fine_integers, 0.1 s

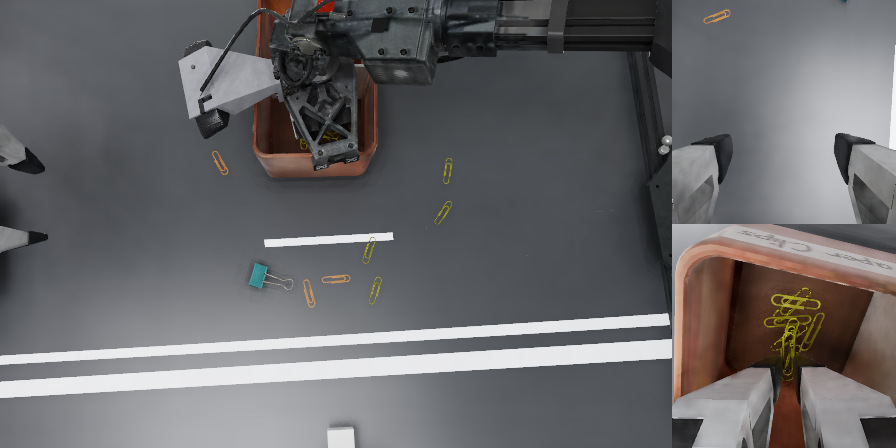R 126 4 66, 1 -1 -100, 98 19 1, 6. L 18 257 184, 3 -51 -86, -100 -8 1, 56. Camera -130 6 714, 21 -2 -98, -6 -100 1
12625,403,6578,19942,24118,35,562,1847,25671,18353,20034,-18449,5347,5628

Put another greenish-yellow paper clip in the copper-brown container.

12783,297,6716,19929,24155,-4,0,1850,25686,18362,20028,-18458,5339,5740
